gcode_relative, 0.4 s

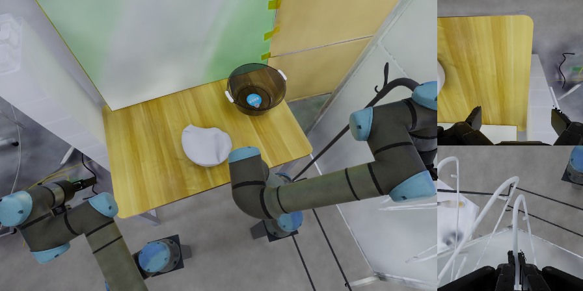R -9 -556 605, -41 -25 -88, 83 28 -47, 6. L 308 478 426, 46 -6 -88, -4 100 -9, 88. Camera -48 39 1250, 41 -11 -90, -26 -97 0

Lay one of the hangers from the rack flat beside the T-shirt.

T1 G91 G1 X0.0 Y0.2 Z30.4 A0.0 B0.0 C0.0 S0.0
T2 G91 G1 X0.0 Y0.0 Z0.0 A0.0 B0.0 C0.0 S87.3
